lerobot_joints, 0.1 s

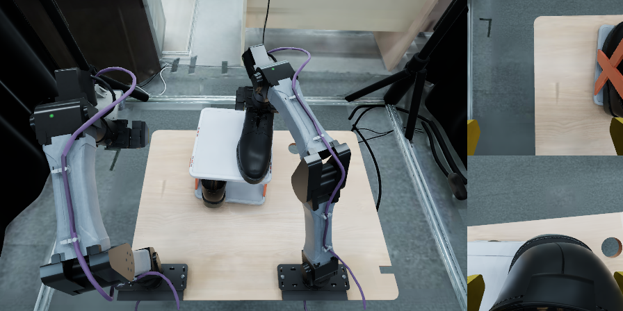R joints 21 120 125 -71 10 23, 464 -80 223, 43 -2 -90, -7 -100 -2, 92. L joints 14 78 98 -83 7 12, 281 278 321, 48 0 -88, 0 -100 1, 93. Camera -110 5 892, 51 -1 -86, 0 -100 1
{"right_j1.pos": 20.9, "right_j2.pos": 120.2, "right_j3.pos": 125.0, "right_j4.pos": -71.1, "right_j5.pos": 10.0, "right_j6.pos": 23.2, "right_grip.pos": 99, "left_j1.pos": 13.6, "left_j2.pos": 77.9, "left_j3.pos": 98.3, "left_j4.pos": -82.5, "left_j5.pos": 6.8, "left_j6.pos": 11.7, "left_grip.pos": 100}

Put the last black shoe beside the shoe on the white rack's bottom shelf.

{"right_j1.pos": 20.9, "right_j2.pos": 119.9, "right_j3.pos": 125.0, "right_j4.pos": -71.0, "right_j5.pos": 10.1, "right_j6.pos": 23.0, "right_grip.pos": 56, "left_j1.pos": 13.6, "left_j2.pos": 77.9, "left_j3.pos": 98.3, "left_j4.pos": -82.5, "left_j5.pos": 6.8, "left_j6.pos": 11.7, "left_grip.pos": 100}
